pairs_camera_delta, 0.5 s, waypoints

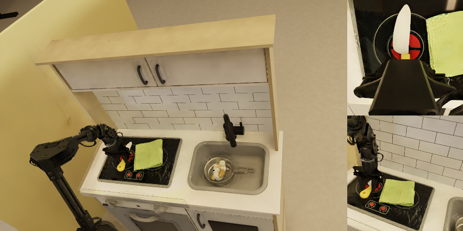R -182 149 1096, 28 64 72, 94 -4 -34, 33. Camera 916, -29 -64 -71

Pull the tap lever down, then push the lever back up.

position x=+20 y=-27 z=-41 rotation rx=+3.3 ry=+1.5 rz=+4.0 grip=+1
